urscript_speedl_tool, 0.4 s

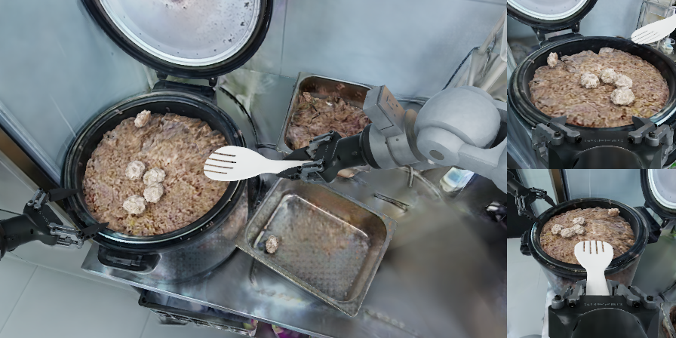R 55 581 353, -71 68 21, 35 7 93, 33. L -317 670 317, 57 56 60, 72 0 -69, 102. Camera 951, 0 86 51, 100 0 0

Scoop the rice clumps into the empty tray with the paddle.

speedl(in_tool([0.084, 0.002, 0.100, -0.05, 0.03, 0.23]), a=5) # right
rq_move(255) # right
speedl(in_tool([0.000, 0.000, 0.000, 0.00, 0.00, 0.00]), a=5) # left
rq_move(0) # left
